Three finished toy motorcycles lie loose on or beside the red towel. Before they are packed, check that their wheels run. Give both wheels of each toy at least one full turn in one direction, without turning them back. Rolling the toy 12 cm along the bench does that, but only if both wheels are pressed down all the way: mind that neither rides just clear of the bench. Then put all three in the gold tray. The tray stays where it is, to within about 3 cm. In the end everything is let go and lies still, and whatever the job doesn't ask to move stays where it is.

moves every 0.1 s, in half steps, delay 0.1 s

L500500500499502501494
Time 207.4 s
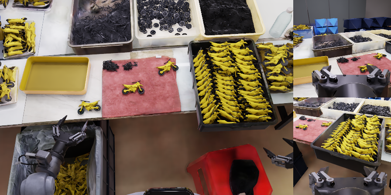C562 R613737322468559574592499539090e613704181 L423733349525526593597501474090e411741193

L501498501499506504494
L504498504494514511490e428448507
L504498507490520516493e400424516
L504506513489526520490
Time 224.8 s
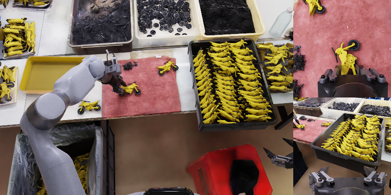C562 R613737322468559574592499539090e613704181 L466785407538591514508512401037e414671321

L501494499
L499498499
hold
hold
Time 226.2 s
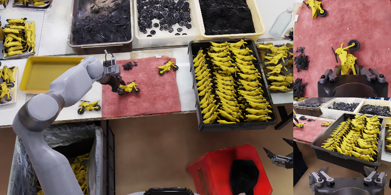C562 R613737322468559574592499539090e613704181 L465781406538590520508518402037e409666317

L487482468535502504490
L487488456534502503490
L491488455535504504490
L489490458535502504490
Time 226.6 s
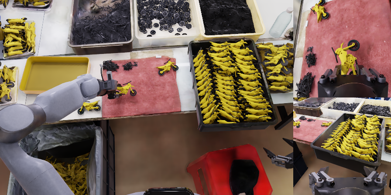C562 R613737322468559574592499539090e613704181 L460776402535583543506544410037e396661306

L489492458534502503490
L487496459535502504490
L487496459537502503490
L487500456535502501490
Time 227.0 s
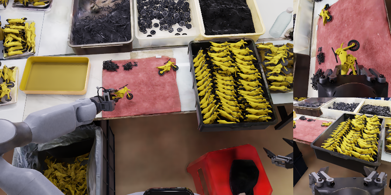C562 R613737322468559574592499539090e613704181 L457773396533569564503567426037e386662296

L483504458534502503490
L484506459535502504490
L482506462535500504490
L480512458533500504490
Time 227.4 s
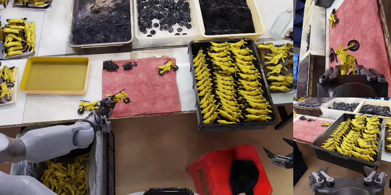C562 R613737322468559574592499539090e613704181 L453772389533549581500585448037e380669290

L480512460535500504490
L480514460535500504490
L477518463533500504490
L480522472527500504490
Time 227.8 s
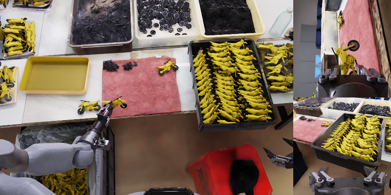C562 R613737322468559574592499539090e613704181 L450772382532527591497596473037e378679289

L490526479524500504490
L500526489514500503490
L501530493
L504518499e523506531
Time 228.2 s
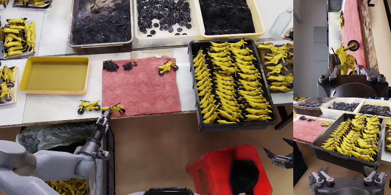C562 R613737322468559574592499539090e613704181 L448777378532515594495599485037e380688292

L501512499e523496531
L500516494
L493520493497500503490
L494526492494498503490
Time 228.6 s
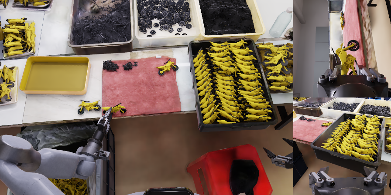C562 R613737322468559574592499539090e613704181 L449778378532513594496599487037e383689296

L496526490494498503490
L496526490494500503490e514498517
L491528489493500504490e516496518
L491528489493500504490
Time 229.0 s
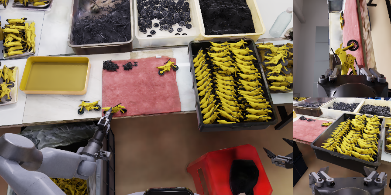C562 R613737322468559574592499539090e613704181 L449778378532514594496599487037e385689298

L490528487493498504490
L490528487492498503490
L491528489493498501490
L491526489494498503490
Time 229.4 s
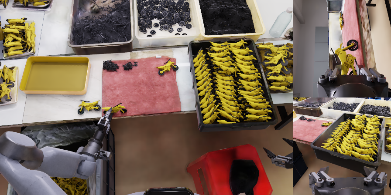C562 R613737322468559574592499539090e613704181 L449779378532514594496599487036e385688299

L491526489493498504490
L491526489493500504490
L491526489493500501490
L491528489493500501490
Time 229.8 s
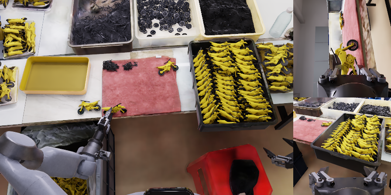C562 R613737322468559574592499539090e613704181 L449779378531514594496599487036e385688299

L491528489493498504490
L491528489493498504490
L493528487493498504490
L493528487493498501490
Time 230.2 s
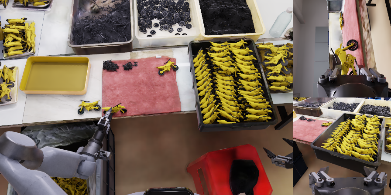C562 R613737322468559574592499539090e613704181 L449779378531514594495599487036e385688299

L491528489493500501490
L491528489493500501490
L493526487493500504490
L493526487493498504490
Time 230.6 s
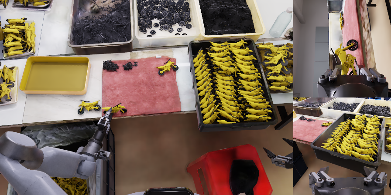C562 R613737322468559574592499539090e613704181 L449779378532514594496599487036e385689299

L491528489493498504490
L491528489493498501490
L491528489493500501490
L491526489493500504490
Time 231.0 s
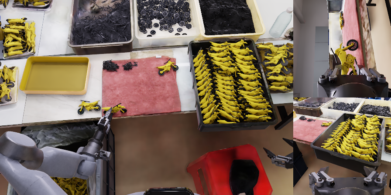C562 R613737322468559574592499539090e613704181 L449779378531514594496599487036e385688299

L493526487493498504490
L493528487493498504490
L491528489493500501490
L491528489493500501490
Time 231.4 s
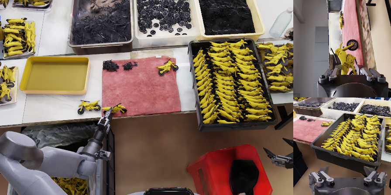C562 R613737322468559574592499539090e613704181 L449779378531514594495599487036e385688299

L491526489493498504490
L493526487493498504490
L493528487493498501490
L491528489493500501490
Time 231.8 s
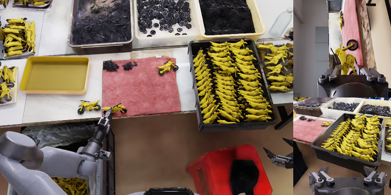C562 R613737322468559574592499539090e613704181 L449779378531514594495599487036e385688299

L491526489493500501490
L491526489493498504490
L493526487493498504490
L493528487492500503490
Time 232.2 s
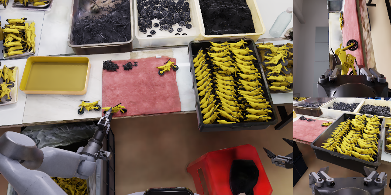C562 R613737322468559574592499539090e613704181 L449779378531514594495599487036e385689299

L491528489493500501490
L491528489494498503490
L491528489493498504490
L491528489492498503490
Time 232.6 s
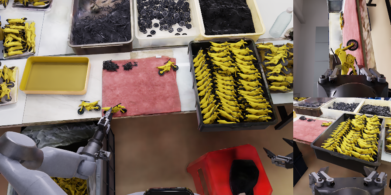C562 R613737322468559574592499539090e613704181 L449779378531513594496599487036e385689299

L491528489492500503490
L491528489492500503490
L493528487493500504490
L493528487493498504490
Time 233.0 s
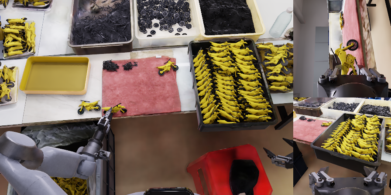C562 R613737322468559574592499539090e613704181 L449779378532514594496599487036e385688299

L491528489493498504490
L491528489493498501490
L491528489493500501490
L491528489493500501490
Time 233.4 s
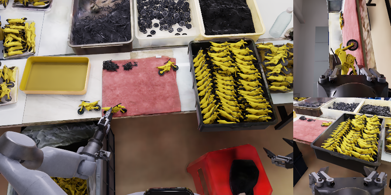C562 R613737322468559574592499539090e613704181 L449779378531514594496599487036e385688299

L491526489493498504490
L493526487493498504490
L493528487492498503490
L491528489493500501490
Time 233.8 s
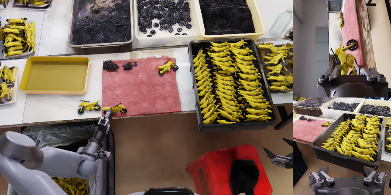C562 R613737322468559574592499539090e613704181 L449779378531514594495599487036e385688299

L491528489493500501490
L491528489493498504490
L490526487493498504490
L493528487492498503490
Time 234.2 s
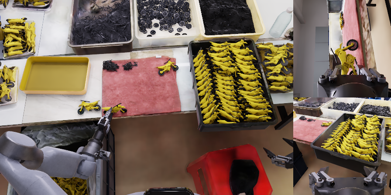C562 R613737322468559574592499539090e613704181 L449779378531514594495599487036e385688299

L493528487493500501490
L491528489493500501490
L497530486492500503490
L501532484492500503490
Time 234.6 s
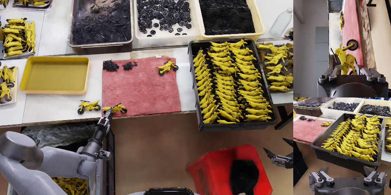C562 R613737322468559574592499539090e613704181 L449779378532514594496599487036e385689299

L503532483493500501490
L507532484493500501490
L508532486492500503490
L507532487492500503490e514504517
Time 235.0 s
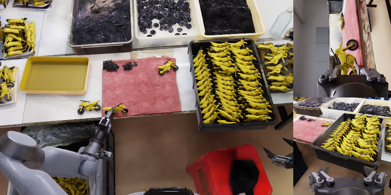C562 R613737322468559574592499539090e613704181 L451779378532513594496599488036e386689300

L503532486492498503490e514504514
L496532484492498503490
L493532484492500503490
L491532483492500503490
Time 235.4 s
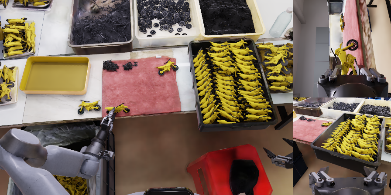C562 R613737322468559574592499539090e613704181 L453779378532513594496599487036e388689301

L491532483492500503490
L490532484493500504490
L490532484493498504490
L490532484492498503490
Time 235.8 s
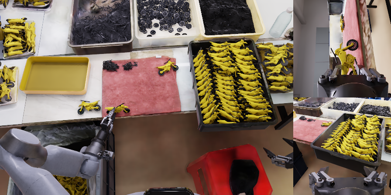C562 R613737322468559574592499539090e613704181 L453779378532513594496599488036e388689301

L490532484492498503490
L490532484492498503490
L490532484492498503490
L503532486492498506490
L517532486492498506490
L538534487493500504490
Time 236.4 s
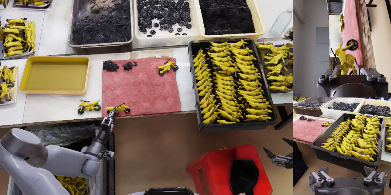C562 R613737322468559574592499539090e613704181 L454779378532513594495599488036e389690302

L551534489492500503490
L555534490490500504490
L557536489490498504490e543518537
L558536490490498504490e550518538
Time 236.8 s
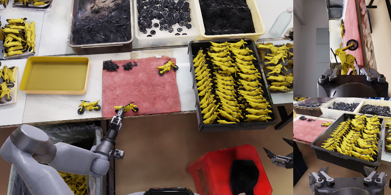C562 R613737322468559574592499539090e613704181 L465778380531513594494599488036e394693307

L555536487490500504490
L528538486490500504490
L521538484492500503490
L523538486490498504490e537506525
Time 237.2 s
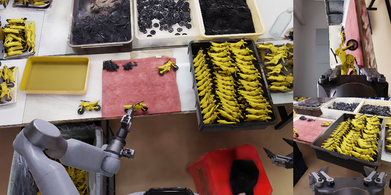C562 R613737322468559574592499539090e613704181 L476778380532513594494599488036e401695313

L525536486490498504490e544502530
L517536486490500504490
L508536486490500504490
L507536487490500504490
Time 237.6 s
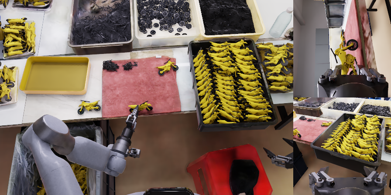C562 R613737322468559574592499539090e613704181 L482778381532513594494599488036e407695317

L506536489490498504490e528502517
L507536487492498506490e534500520
L506536486492500506490
L500536486492500506490
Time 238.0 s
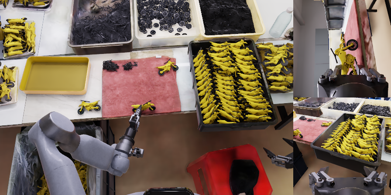C562 R613737322468559574592499539090e613704181 L485779381532514594494599488036e411695319

L496536487492498506490
L490536487490498504490e513504507
L490536487492498503490e511502506
L489536486493500504490
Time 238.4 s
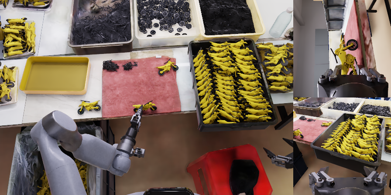C562 R613737322468559574592499539090e613704181 L487779381532514594494599487036e413694320

L489536486492500506490
L487536487492498506490
L487536487492498506490
L486536486490498504490
L499502493494498503490
L510468499500500500490
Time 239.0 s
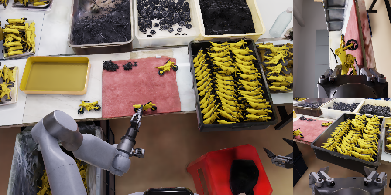C562 R613737322468559574592499539090e613704181 L487779381532514594494599487036e414694320

L500472503499500499490
L486480509499496496490
L458490514494490494490
L441488520490488493490e475462489
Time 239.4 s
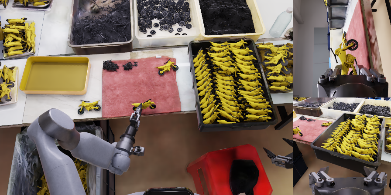C562 R613737322468559574592499539090e613704181 L484775382530516594496599485036e411689320

L448486519492490494490e480462492
L449486517493490493490
L439490519490486493490
L431486524490486493490
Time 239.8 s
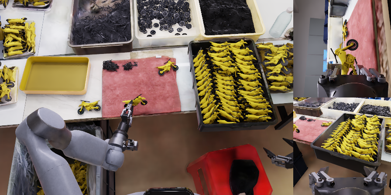C562 R613737322468559574592499539090e613704181 L473773386522521595502597478036e406683317

L459486516494492494490
L455488514494490494490
L443490517490488493490
L431484524490486493490
